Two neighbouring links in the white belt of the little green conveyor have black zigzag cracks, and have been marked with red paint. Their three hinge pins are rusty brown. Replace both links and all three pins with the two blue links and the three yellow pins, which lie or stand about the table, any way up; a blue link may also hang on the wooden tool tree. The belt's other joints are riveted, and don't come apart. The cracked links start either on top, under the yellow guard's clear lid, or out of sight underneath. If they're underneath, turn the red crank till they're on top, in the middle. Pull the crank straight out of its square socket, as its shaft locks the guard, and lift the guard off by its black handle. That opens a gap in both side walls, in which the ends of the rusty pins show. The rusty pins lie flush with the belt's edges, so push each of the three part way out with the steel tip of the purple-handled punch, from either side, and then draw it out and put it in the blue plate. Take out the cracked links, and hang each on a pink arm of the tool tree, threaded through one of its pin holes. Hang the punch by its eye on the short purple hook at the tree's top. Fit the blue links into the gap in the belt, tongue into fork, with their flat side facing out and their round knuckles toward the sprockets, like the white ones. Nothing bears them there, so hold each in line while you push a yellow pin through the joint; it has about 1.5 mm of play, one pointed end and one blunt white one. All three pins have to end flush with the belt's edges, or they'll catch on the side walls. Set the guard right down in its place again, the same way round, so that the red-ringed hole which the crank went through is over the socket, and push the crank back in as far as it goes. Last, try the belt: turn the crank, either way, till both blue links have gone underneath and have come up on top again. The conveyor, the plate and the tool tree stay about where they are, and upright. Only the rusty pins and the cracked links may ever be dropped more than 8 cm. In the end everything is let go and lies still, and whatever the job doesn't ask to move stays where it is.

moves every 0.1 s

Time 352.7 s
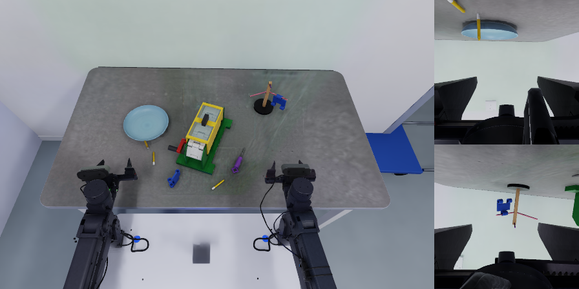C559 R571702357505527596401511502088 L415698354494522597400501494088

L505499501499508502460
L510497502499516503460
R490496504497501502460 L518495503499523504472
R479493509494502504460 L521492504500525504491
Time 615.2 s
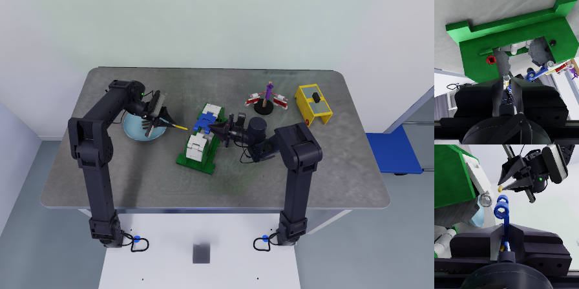C559 R496694390405499533508402520006 L466694390580559490531473591007

L500504498
L500504498
L500504498
L500504498
L500502498
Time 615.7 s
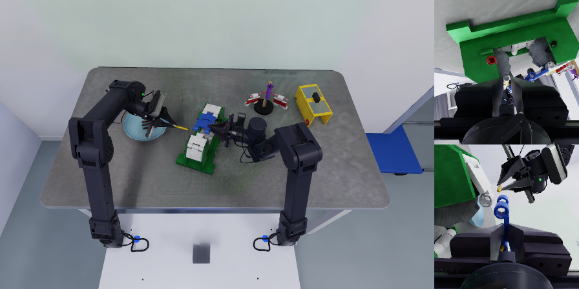C559 R496694390405499533508402520006 L466695390580559490531474591007

L500502499
hold
hold
hold
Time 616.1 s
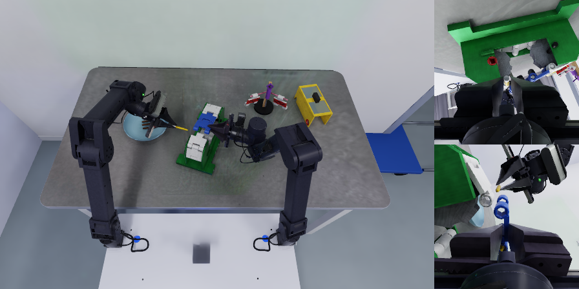C559 R496694390405499533508402520006 L466695390580559489531475592007

hold
R499502498503500499495
R498505497506500498495
R498504497506500498495
R498503496507500498495
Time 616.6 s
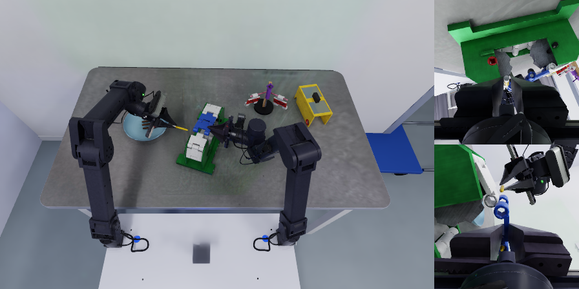C559 R495695389406499533507401515006 L466695390580559489531475592007

R497503495508500497495
R497504494506499498495
R497505493506498498495
R496504492507498497495
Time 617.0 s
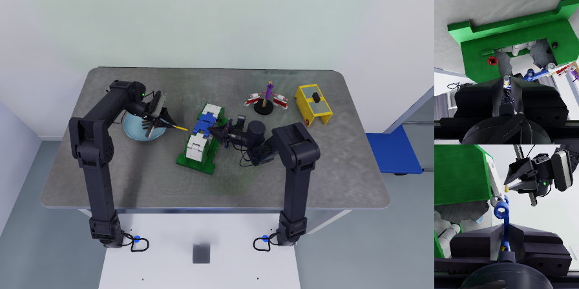C559 R495697388406499535504400508006 L466695390580559489531475592007

R496503492506498498495
R496501493504497499495
R497500493502497500495
R497499493501496500495
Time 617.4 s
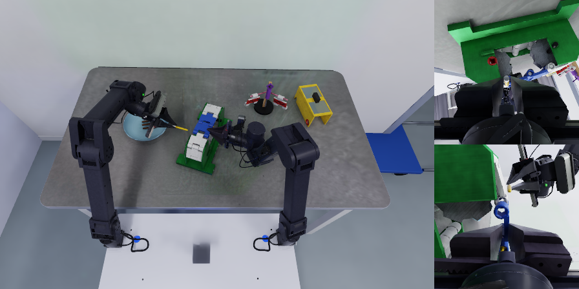C559 R495697388406499535503400504006 L466695390580559489531475592007

R497499493501496500495
R497499493501496500495
R497500493501496500495
R497499493501496500495
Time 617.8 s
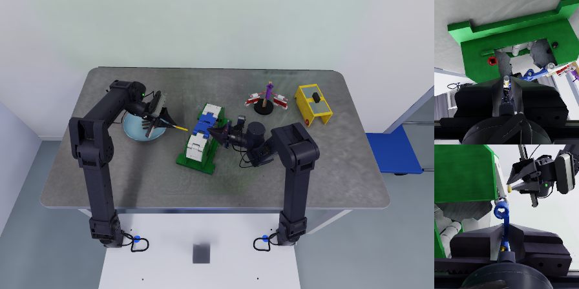C559 R495697388406499535502400503006 L466695390580559489531475592007

R497499494500496500495
R500500500500500500495
R500500500500500500495
hold
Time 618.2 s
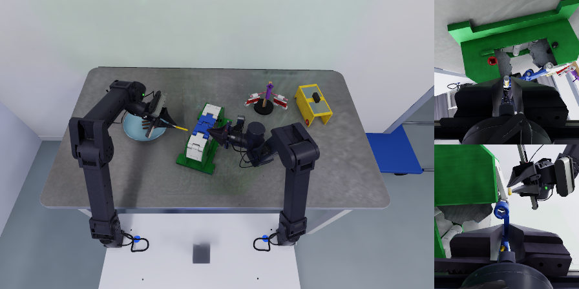C559 R495697387406499534502400504006 L466695390580559489531475592007

hold
R499499499 L502502499501501500493
R499499498 L503504499
R498499497 L504504499
R498499497 L504504500
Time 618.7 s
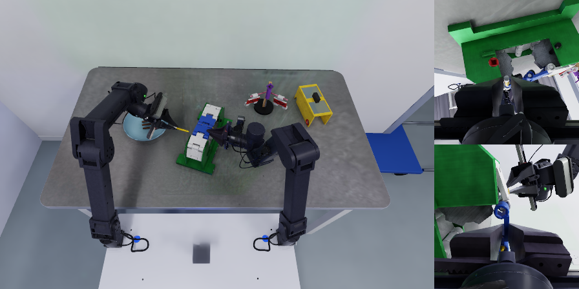C559 R495697387406499534502400504006 L467697389580559488532475591007

R497498497 L504505500
R497497497 L504504501
R498497498 L502501501
R498498498 L501498501
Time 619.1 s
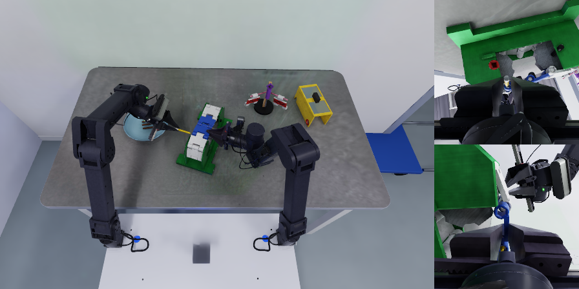C559 R495697386406500534502400504006 L469699389579560488532475591007

R498498498 L500498501
R498498498 L500498501
R498498498 L500498501
R498499498 L500498501
R499499499 L500498501
hold
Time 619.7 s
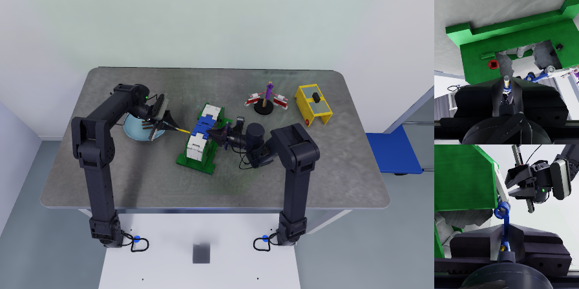C559 R494697386406499534502400503006 L469698389580560489532474591007

hold
hold
R500498500
R501497501
R501498501
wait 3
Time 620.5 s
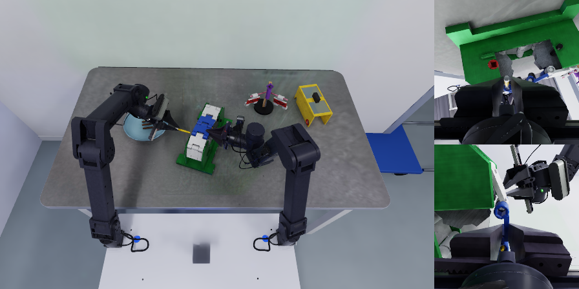C559 R494696386406499534502400503006 L469698389580560489532474591007

L502498499
L504496498
L503497498
L505499497
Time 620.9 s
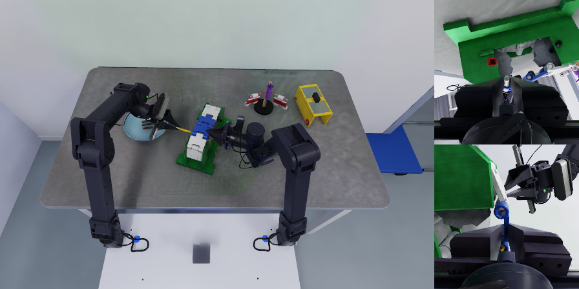C559 R494696386406499534502400503006 L470697388580560489532473591007

L506501497
L507501497
L506501497
L507501497
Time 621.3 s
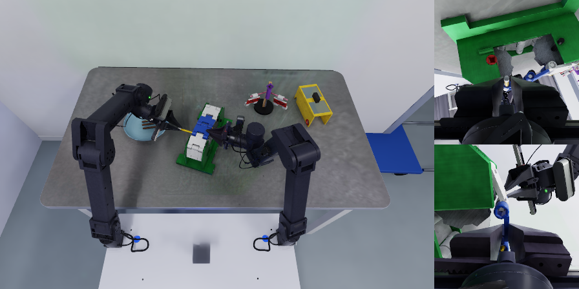C559 R494696386406499533502400503006 L472697388580559489532474591007

L506501497
L507501497
L507501497
L507501497
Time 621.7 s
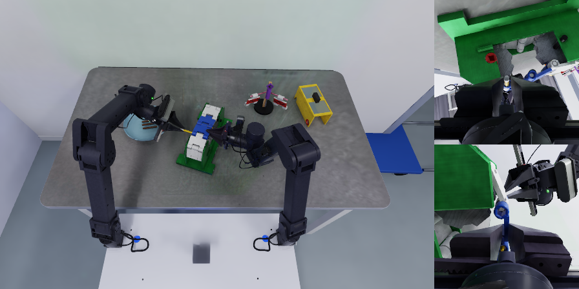C559 R494696386406499533502400503006 L474697387579560489532474591007

L507501497499500499493
L507501497
L507500497
L507499497
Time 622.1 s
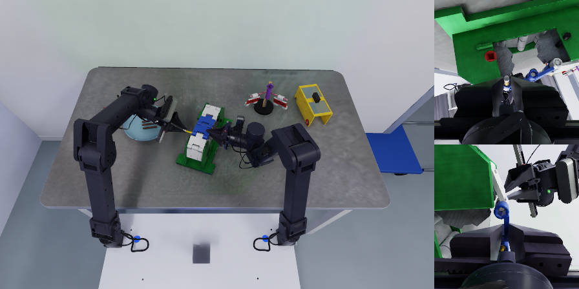C559 R494696386406499533502400503006 L476697386580560489532474591007

L508500497
L508500497
L508500497
L507500498
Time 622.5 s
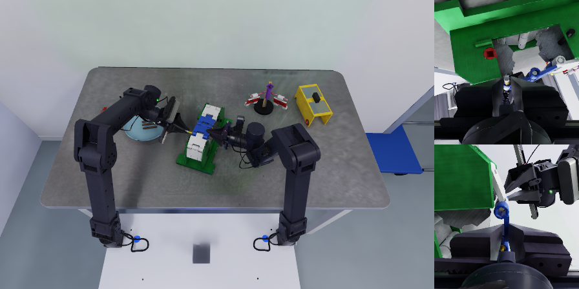C559 R494696386406499533502400503006 L479697385580559489532474591007

L507500498
L504500499
L502500499
hold
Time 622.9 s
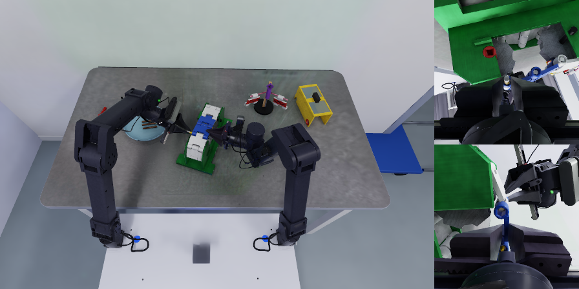C559 R494696386406499533502400503006 L480697384580559489532475591007

hold
L501500500500501500514
L501500500500501500507
hold
L500502499
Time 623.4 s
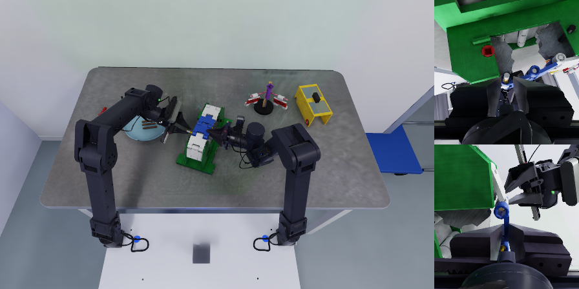C559 R494696386406499533502400504006 L480697385580559489532474591014

hold
hold
hold
L495499502
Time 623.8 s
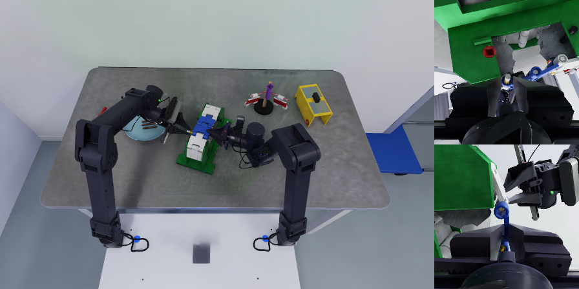C559 R494696386406499533502400504006 L480697385580559488533474591014

L491499503
L489500504500500499500
L491500503
L492499503499500498500
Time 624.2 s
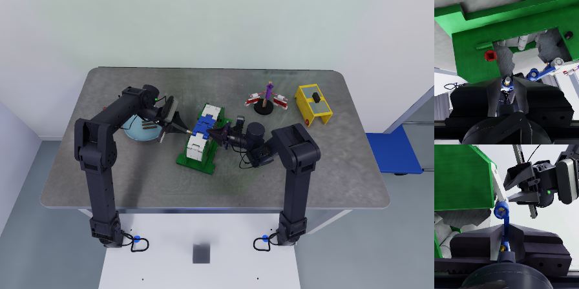C559 R494696386406499533502400504006 L477697386580559488533474591014

L493498502
L495499502499502491486
L498499501498505485486
L498499500497506481500
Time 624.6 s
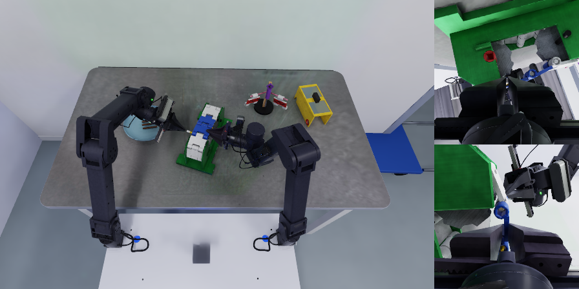C559 R494696386406499533502400504006 L475698387586549484532472590000

L499497499498506480500
L499496499498506480500
L498496499498506480500
L498496498498503487500
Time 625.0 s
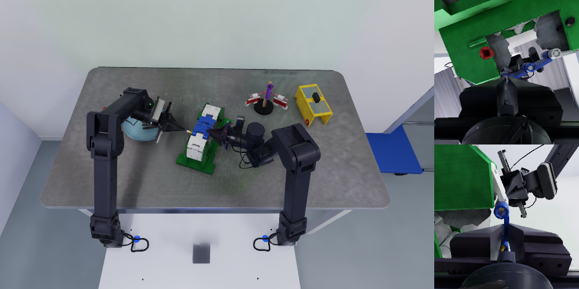C559 R494696386406499533502400504006 L475698387594526476532467589000

L498496497499501494500
L500496499
hold
hold
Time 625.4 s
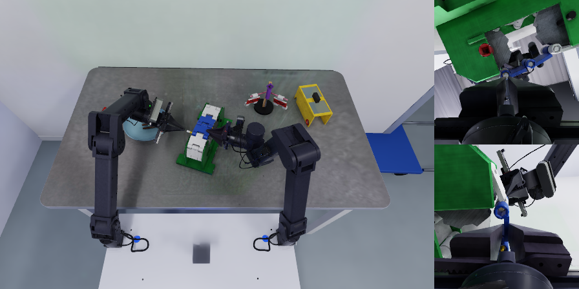C559 R494696386406499533502400504006 L475697387594523476531465588000

hold
hold
hold
hold
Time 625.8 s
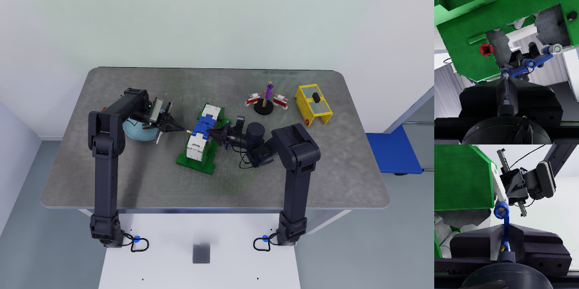C559 R494696386406499533502400504006 L475697387594523476531466589000

hold
L502500499
L505501497
L506500498
L507497498
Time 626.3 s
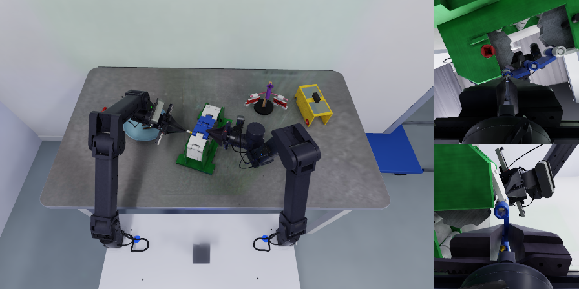C559 R494696386406499533502400504006 L476698386594523476531467589000

L507497498
L506498498
L507498498
L508498498
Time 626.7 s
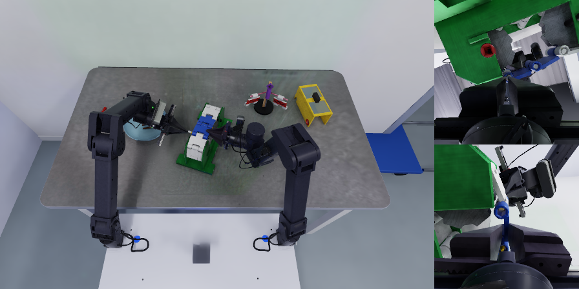C559 R494696386406499533502400504006 L478698385594523476531467589000

L507497499
L507497499
L507497498
L507497499
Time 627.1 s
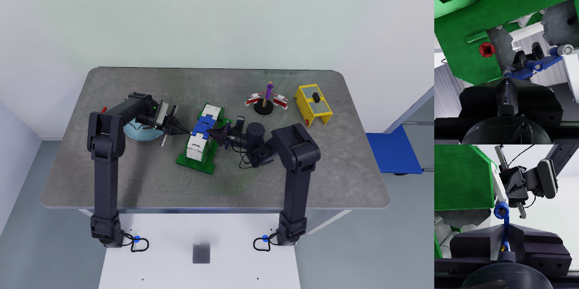C559 R494696386406499533502400504006 L480698384594523476531467589000

L507497499
L508498498
L507497498
L504497500
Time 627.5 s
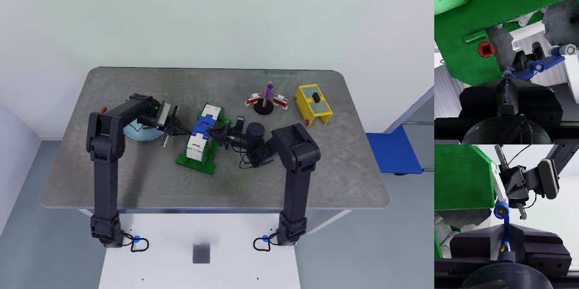C559 R494696386406499533502400504006 L482698383594523476531467589000

L504497500
L504497499
L504497499
L504497499
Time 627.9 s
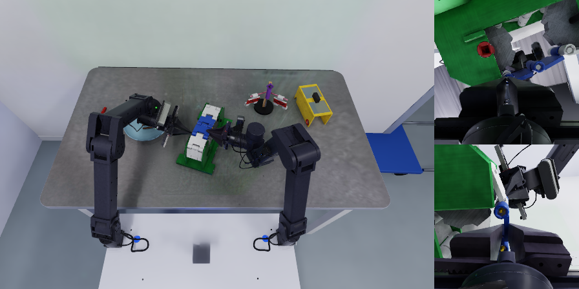C559 R494696386406499533502400504006 L482698384594523477530467589000

L503497499
L503498499
L503498499
L500500500
hold
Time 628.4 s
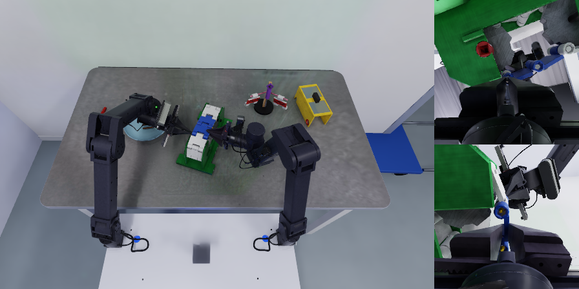C559 R494696386406499533502400503006 L482697384594524476531465589000

hold
hold
hold
L490500503498499500500
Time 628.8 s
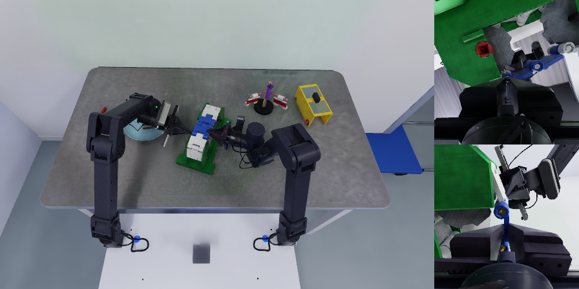C559 R494696386406499533502400503006 L482697384594523476531465588000

L480500507
R500504501 L471500510
R501507501 L467501510499499501500
R501506501 L476502505
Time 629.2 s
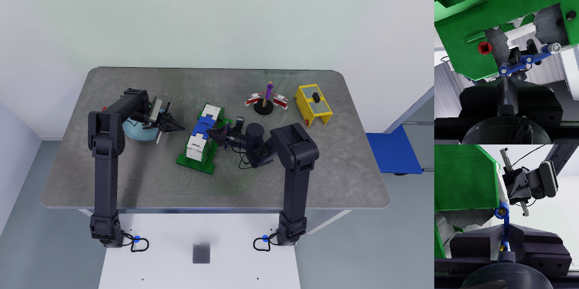C559 R494698386406499534502400504006 L474696387595521477529467590000

R501501501501500500519 L487504500
R501499501501500500519 L493504499500501503500
R501500500500500500513 L494505499500501503500
L494505499500501503500
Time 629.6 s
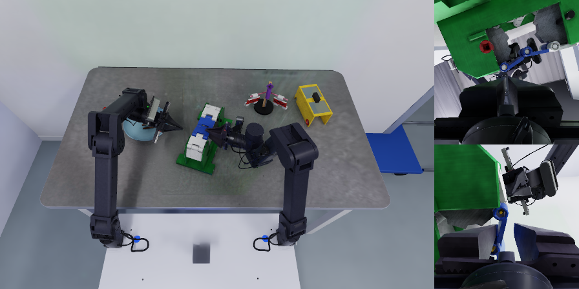C559 R494698386406499534502400503023 L473696387595521476530467589000

R502501500 L494505500500500503500
R502501500 L495504501
R502500500 L496502501
R509500498
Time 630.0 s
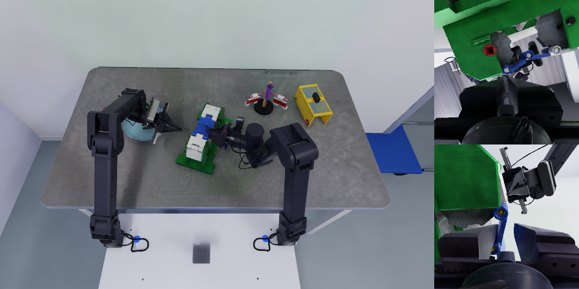C559 R495698386406499533502400504023 L472697387594523476530467590000

R514501496
R515500496
R509500497
R507500497
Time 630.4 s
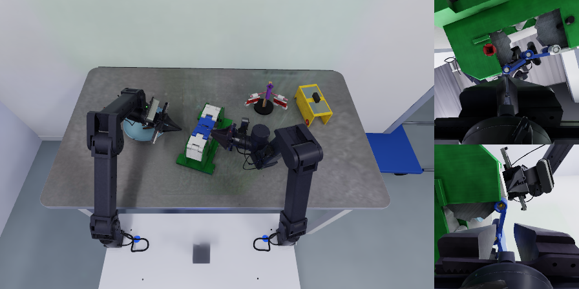C559 R499698385406499534502400504023 L472697387594523476530467589000

R507500496
R508500497
R507500497
R507500497
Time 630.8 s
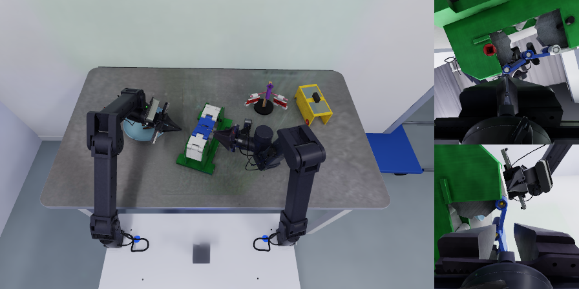C559 R502698384406499534502400504023 L471697387594523476530467590000

R507500497
R506500498
R502500499
hold
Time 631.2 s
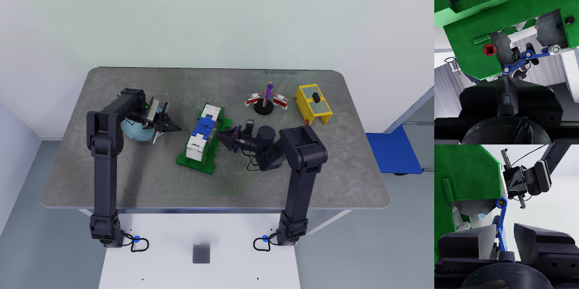C559 R504698383406499534502400504023 L471697387594523476530467589000

hold
hold
R499506508500500500477 L509504507
R498512517500500500477 L518508514
R497513517500500500490 L523511516500501500500
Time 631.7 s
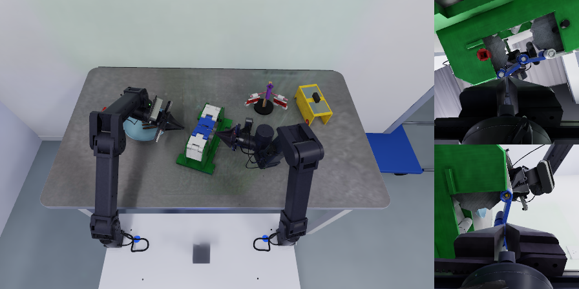C559 R503701387406499534502400504000 L475699390594524476531466589000

R497509511 L521510515
R497505507 L516507513
R496503504 L514505509499500498500
R496502502 L513504506
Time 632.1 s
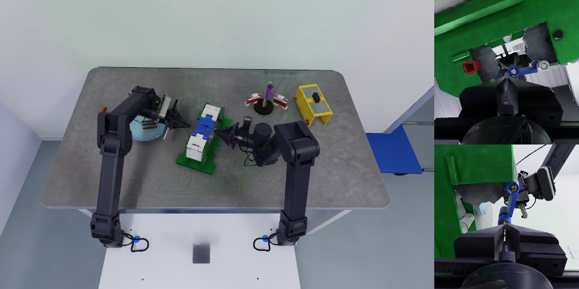C559 R502702390406499533503400503000 L481702394594525475532467589000

R496502501 L512503504
R497502501 L510502505
R498502501 L508501504
R497502502 L508500501
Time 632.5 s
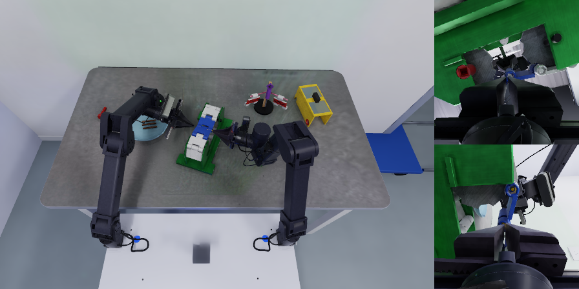C559 R501702390406498533503400502000 L483703395594525475532467589000

R496502503 L509500499
R495503502 L510499498
R497503502 L508497499
R498503501 L505497500
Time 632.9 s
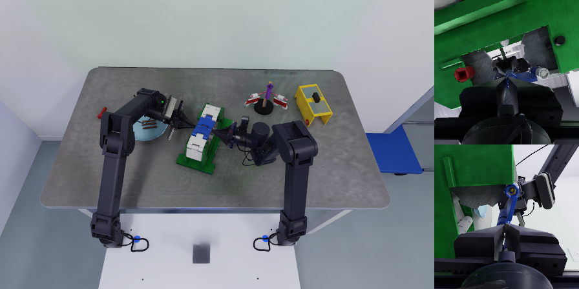C559 R500702390405498532503400502000 L485704395594525476532468589000

R498503501 L505497500
R498502501 L505496500
R498502501 L505496500
R498502501 L504496500502500497500
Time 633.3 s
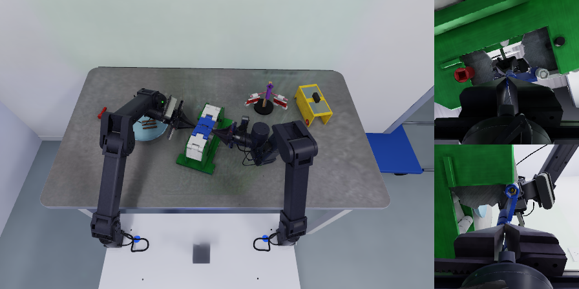C559 R500702390405498533503400502000 L485704395594525476532468589000

R498502501 L504496499502500497500
R498502500 L504496499
R498502500 L504497499
R498501500 L504497499
